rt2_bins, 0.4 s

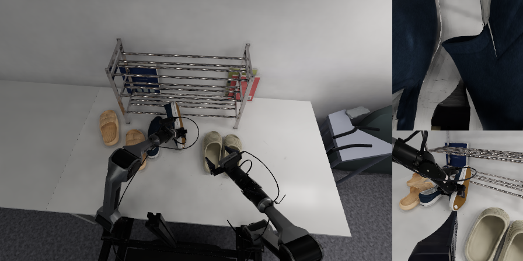R 285 -126 212, 77 57 -28, 60 -80 1, 99. L 480 82 42, 53 -14 -84, 18 -95 27, 68. Camera -134 -47 1042, 54 2 -84, 6 -100 2

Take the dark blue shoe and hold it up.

0 128 128 128 128 128 128 1 98 119 148 154 139 106 185
